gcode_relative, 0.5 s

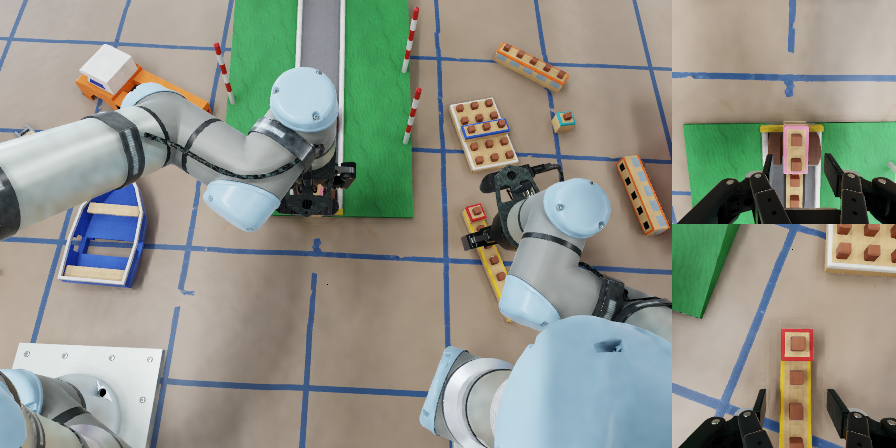R 353 -317 30, 25 8 -97, 32 -95 0, 62. L 389 6 122, 13 1 -99, -3 100 0, 55. Camera -4 -44 900, 39 1 -92, 5 -100 1

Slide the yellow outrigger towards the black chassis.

T1 G91 G1 X1.2 Y0.0 Z-4.7 A0.0 B0.0 C0.0 S62.1
T2 G91 G1 X0.0 Y0.0 Z0.0 A0.0 B0.0 C0.0 S55.2
